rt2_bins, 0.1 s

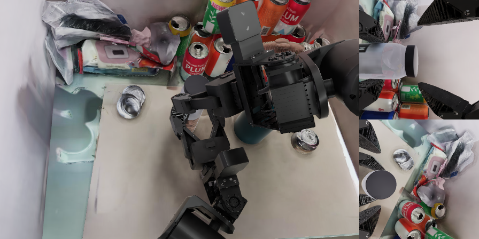R 460 81 206, 53 28 -80, 46 -89 -1, 92. L 477 75 139, 98 19 1, 19 -98 0, 58. Camera 154 203 706, 42 -15 -89, -7 -99 14

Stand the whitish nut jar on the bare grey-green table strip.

0 128 128 128 128 128 128 1 128 128 128 128 128 128 108
